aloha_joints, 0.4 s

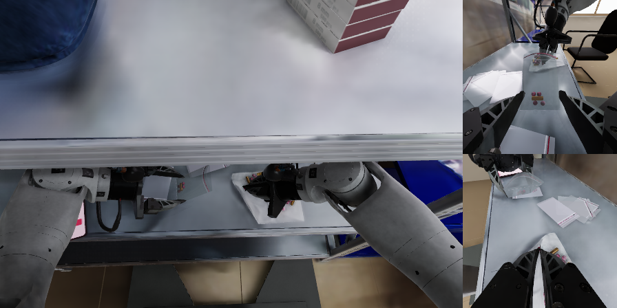R joints -85 -59 58 -80 -3 9 46, 360 -58 20, 22 69 -69, 95 -31 0, 6. L joints 81 -76 -93 -55 14 -23 -83, 356 106 42, 10 -89 -45, -99 -11 1, 67. Camera 116 7 668, 47 -4 -88, -3 -100 3
[1.422, -1.319, -1.623, -0.966, 0.243, -0.405, -1.451, 0.81, -1.488, -1.022, 1.008, -1.402, -0.046, 0.157, 0.810, 0.07]

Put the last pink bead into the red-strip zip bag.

[1.422, -1.319, -1.623, -0.966, 0.243, -0.405, -1.451, 0.65, -1.489, -1.000, 1.013, -1.534, -0.043, 0.109, 0.833, 0.02]
